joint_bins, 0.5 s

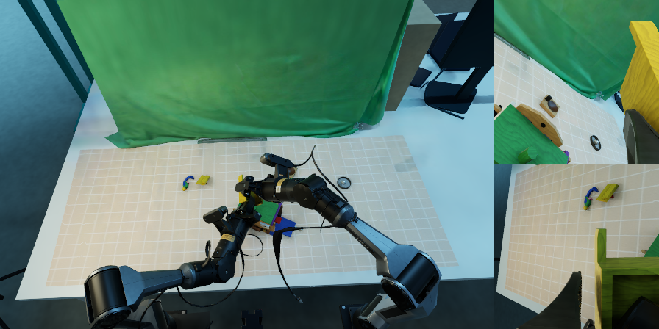R joints 40 90 -81 19 41 32, 312 27 268, 40 61 -68, 12 -77 -62, 80. L joints -68 81 -36 -59 -51 -7, 290 33 241, 92 -38 -13, -15 -64 75, 3. Camera -112 33 1027, 56 0 -83, -2 -100 -2

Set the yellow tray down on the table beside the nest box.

128 128 129 127 127 128 63 128 128 128 128 128 128 0
